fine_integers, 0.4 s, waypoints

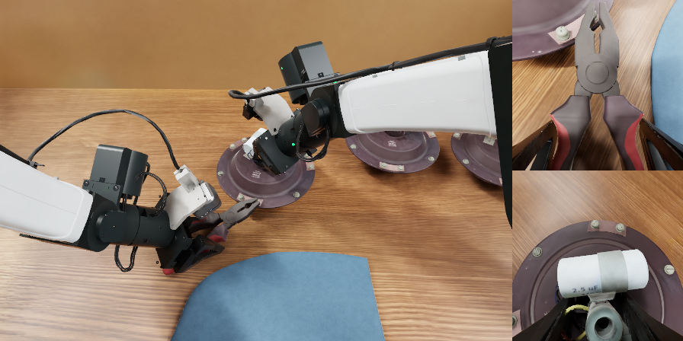R 442 0 88, 42 45 -79, 75 -66 2, 38. L 310 91 28, 32 -67 -67, -89 -46 4, 67. Camera 1 -1 531, 67 3 -74, 3 -100 -1
44214,-27,8803,-25095,-11396,-8800,3848,31047,9122,2753,21581,-12889,9364,6730

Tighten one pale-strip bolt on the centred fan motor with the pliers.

44208,-19,8804,-25098,-11393,-8798,3152,31650,9636,3256,22040,-13052,9542,6822
